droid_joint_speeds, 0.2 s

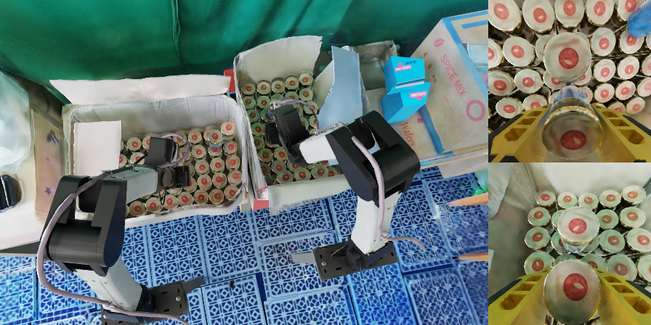R joints 16 118 46 23 11 14, 425 -185 157, 68 -1 -73, -3 -100 -2, 47. L joints -18 116 50 -7 0 -9, 341 165 123, 28 -8 -96, -16 -99 4, 48. Camera 52 10 992, 31 -7 -95, -22 -98 0

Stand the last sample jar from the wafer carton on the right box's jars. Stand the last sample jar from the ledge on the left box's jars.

[0.00, 0.01, 0.02, -0.01, 0.00, 0.01, 0.98, 0.00, 0.11, -0.02, 0.13, 0.00, 0.00, 0.95]
